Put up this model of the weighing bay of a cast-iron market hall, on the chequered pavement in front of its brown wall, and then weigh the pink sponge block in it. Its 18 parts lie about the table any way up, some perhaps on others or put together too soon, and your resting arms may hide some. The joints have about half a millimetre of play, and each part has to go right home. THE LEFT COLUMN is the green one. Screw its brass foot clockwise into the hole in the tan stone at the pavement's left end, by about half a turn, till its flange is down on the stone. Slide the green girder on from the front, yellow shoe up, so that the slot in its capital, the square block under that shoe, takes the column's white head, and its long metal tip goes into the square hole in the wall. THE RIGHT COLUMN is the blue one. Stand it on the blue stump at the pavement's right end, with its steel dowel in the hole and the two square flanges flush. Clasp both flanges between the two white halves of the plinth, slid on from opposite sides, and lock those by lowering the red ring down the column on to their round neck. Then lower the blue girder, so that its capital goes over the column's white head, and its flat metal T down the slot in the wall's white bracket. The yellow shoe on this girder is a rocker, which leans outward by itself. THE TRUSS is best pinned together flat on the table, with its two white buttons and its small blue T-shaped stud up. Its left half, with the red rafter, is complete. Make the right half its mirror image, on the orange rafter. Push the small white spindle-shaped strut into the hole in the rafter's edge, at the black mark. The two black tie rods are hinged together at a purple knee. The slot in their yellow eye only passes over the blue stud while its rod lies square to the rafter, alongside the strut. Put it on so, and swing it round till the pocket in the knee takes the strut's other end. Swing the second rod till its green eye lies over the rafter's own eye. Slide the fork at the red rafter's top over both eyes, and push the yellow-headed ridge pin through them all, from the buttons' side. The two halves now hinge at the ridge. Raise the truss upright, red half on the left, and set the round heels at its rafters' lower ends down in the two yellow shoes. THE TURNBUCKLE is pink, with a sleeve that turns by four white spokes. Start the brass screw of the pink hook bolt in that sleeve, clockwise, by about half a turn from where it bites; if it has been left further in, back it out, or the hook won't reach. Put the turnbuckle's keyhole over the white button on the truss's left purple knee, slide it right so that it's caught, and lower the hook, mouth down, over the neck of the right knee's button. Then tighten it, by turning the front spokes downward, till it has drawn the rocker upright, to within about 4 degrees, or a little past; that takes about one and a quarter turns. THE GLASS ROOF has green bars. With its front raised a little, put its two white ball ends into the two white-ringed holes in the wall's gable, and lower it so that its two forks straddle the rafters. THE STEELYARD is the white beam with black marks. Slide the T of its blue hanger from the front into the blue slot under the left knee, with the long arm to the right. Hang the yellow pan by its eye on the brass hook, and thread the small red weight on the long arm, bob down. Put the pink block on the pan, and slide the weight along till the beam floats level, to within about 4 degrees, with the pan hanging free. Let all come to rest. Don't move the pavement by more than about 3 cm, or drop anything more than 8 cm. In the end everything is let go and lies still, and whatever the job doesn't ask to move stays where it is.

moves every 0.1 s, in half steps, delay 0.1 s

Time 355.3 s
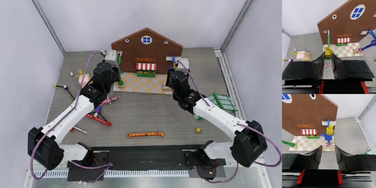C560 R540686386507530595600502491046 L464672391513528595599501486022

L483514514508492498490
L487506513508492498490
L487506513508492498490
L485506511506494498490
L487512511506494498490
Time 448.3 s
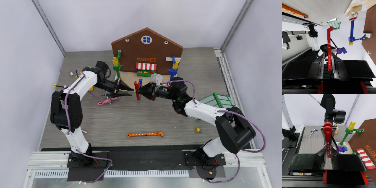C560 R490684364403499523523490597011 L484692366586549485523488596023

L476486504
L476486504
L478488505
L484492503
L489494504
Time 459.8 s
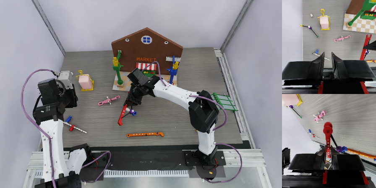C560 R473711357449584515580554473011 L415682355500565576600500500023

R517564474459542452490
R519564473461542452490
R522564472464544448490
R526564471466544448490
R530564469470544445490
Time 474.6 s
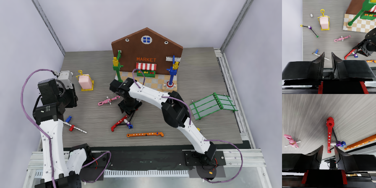C560 R472730351500600500571500429040 L415682355500565576600500500023

R524452476500448500500
R520454479501444504500
R517454480504442505500
R516452478504442505500
R516454478502442506500
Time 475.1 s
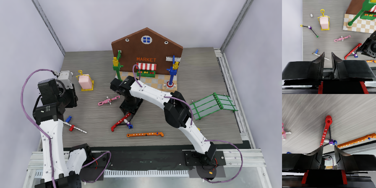C560 R477726347502600499588498452040 L415682355500565576600500500023

R517458476501440504500
R517460476501440504500
R515460476502440506500
R515458476502442508500
R515458476502442508500
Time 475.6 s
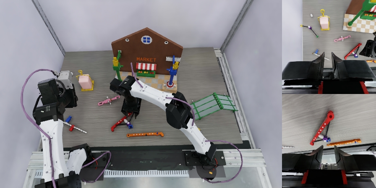C560 R481722343502600499599497484040 L415682355500565576600500500023

R517464476502442506500
R521472474501442504500
R522480472501440502500
R523482474499440503500
R519482475499440504500
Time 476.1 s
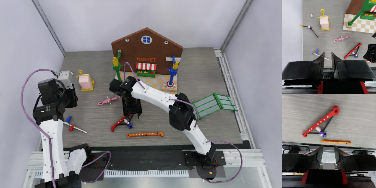C560 R485718340501600499598499517040 L415682355500565576600500500023

R518482477499442504500
R517482476499442504500
R517484476499442504500
R517486476500442506500
R517488476500442506500
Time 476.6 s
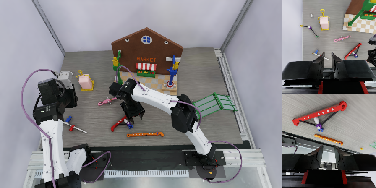C560 R490716336502600498587499549040 L415682355500565576600500500023

R512490479501442508500
R507492481501442510500
R505496482501442510500
R505498482501442510500
R505500482501442510500
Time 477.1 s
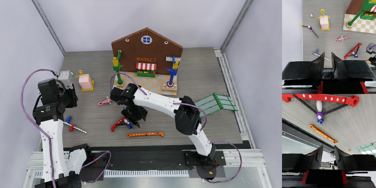C560 R495716332504600497566499575040 L415682355500565576600499500023

R503500482502442512500
R503500484502442512500
R501500485500442513500
R501502485500442513500
R501504483499442511500
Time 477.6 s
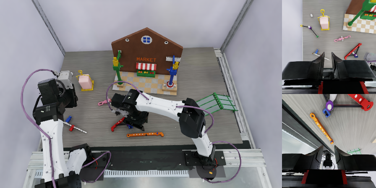C560 R499717329504600497538501592040 L415682355500565576600499500023

R503508482501442510500
R501510483501442510500
R498522486502452512500
R493528492500462513500
R488532495500472513500
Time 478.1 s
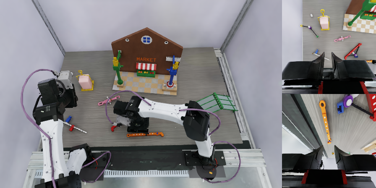C560 R503720325505600497507503600040 L415682355500565576600499500023

R483524499502480512500
R481520500502488512500
R479516499501492510500
R483516499501496510500
R485518499501496508500
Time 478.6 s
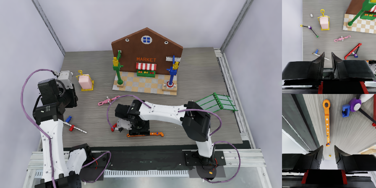C560 R503725325504600497498503600040 L415682355500565576600499500023

R487522498501498508500
R487522498500498506500
R485518499501498508500
R484512497500498506500
R486510496500498506500
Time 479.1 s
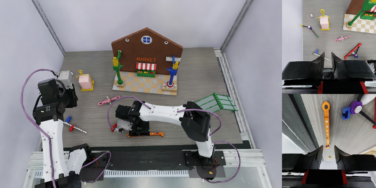C560 R503727326503600498498502600040 L415682355500565576600499500023

R489508497
R489508497
R491506497
R491506497
R491506497
R491506497
R491506497
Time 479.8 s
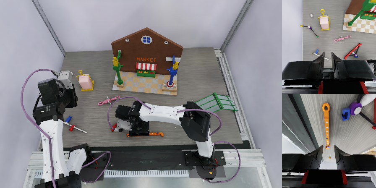C560 R503728326502600498497502600040 L415682355500565576600499500023

R491506497
R492504496
R494502496
R497500497
R499500496
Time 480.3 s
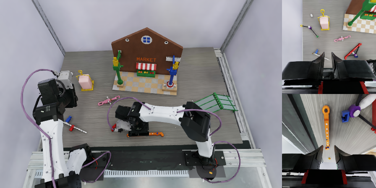C560 R502728326500600499497501600040 L415682355500565576600499500023

R499500496
R499500496
R499500496
R499500496
hold
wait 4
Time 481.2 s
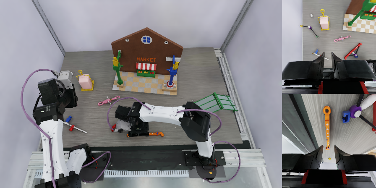C560 R502729325500600498497502600040 L415682355500565576600499500023

R499514498
R499528496502500499500
R501528496
R497530497
R496528501504500501500
R497528503
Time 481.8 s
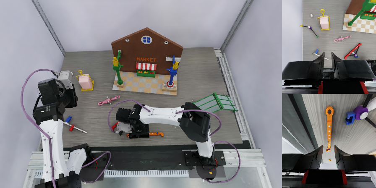C560 R502732324500600498495502600040 L415682355500565576600499500023

R499528503
R497526505
R497524505
R499526504
R501530504
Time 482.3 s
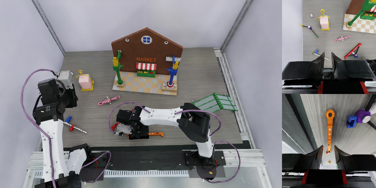C560 R501735324498600498495501600040 L415682355500565576600499500023

R503530503
R505528503500502494500
R505522503500502494500
R504518505500502494500
R506516504502502493500
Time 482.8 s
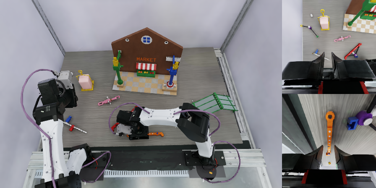C560 R501736324497600499495501600040 L415682355500565576600499500023

R506516504502502493500
R506516504502502493500
R506516504500502494500
R505516503500502494500
R505516503500502494500
R506516504500502494500
R506516504502502493500
R506516504502502493500
R506516504502502493500
R506516504500502494500
R505516503500502494500
R503514503
R501508504
R501508504
R501508504
R501508504
R501508504
R501508504
R501506504
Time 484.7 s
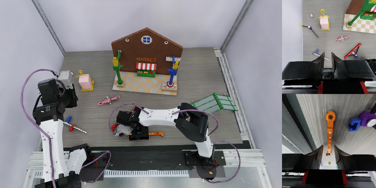C560 R501738323499600498495502600040 L415682355500565576600499500023

R499504504
R499502504
R499502504
R499502504
R499500504
R499500504
R499500504
R499500504
R499500504
R499500504
R499500504
R499500504
R499498503
R499498503
R497498505
R497498505498502501500
R497498505
R497498503
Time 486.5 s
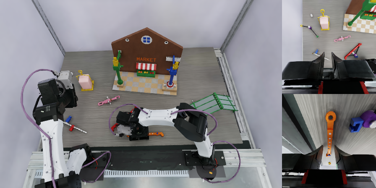C560 R502739323500600498495502600040 L415682355500565576600499500023

R499498503
R499498503
hold
hold
hold
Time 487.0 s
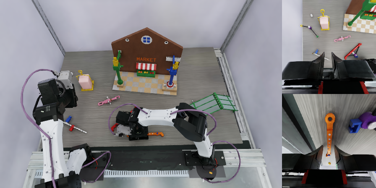C560 R501739324500600498495502600040 L415682355500565576600499500023

hold
hold
R502498499498500501460
R502498499500500500460
R501498497500500500474
R501498497500500500490
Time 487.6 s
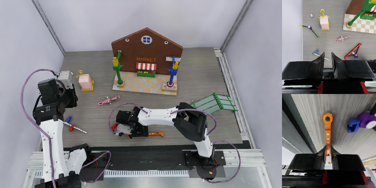C560 R501739324500600498495502600011 L415682355500565576600499500023

R501498497500500500489
R501498497500500500489
R501462497
R501426497
R504394505500502500490
R510374511501504502490
R530402534501516502490
R549436556500526500490
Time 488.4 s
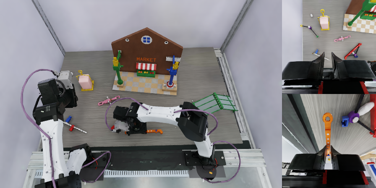C560 R499728326499600498496502600011 L415682355500565576600499500023

R556470562499530498490
R553490567499532498490
R544496566501530502490
R539498561501528502490
R539502567501530502490
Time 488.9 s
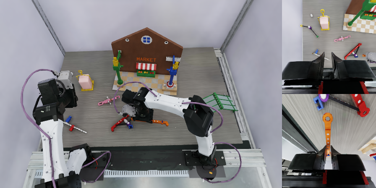C560 R509723339500600498516502599011 L415682355500565576600499500023

R537506570503532501490
R532508567503530501490
R532512572503532501490
R527512571503530503490
R524512568503528503490
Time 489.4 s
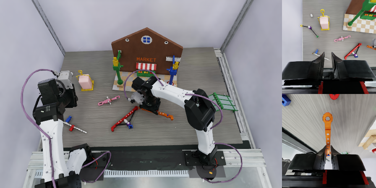C560 R517725352501600497536502593011 L415682355500565576600499500023

R513508548503520503490
R505516534503514503490
R497522524503510503490
R496522520505508503490
R497526518505508503490
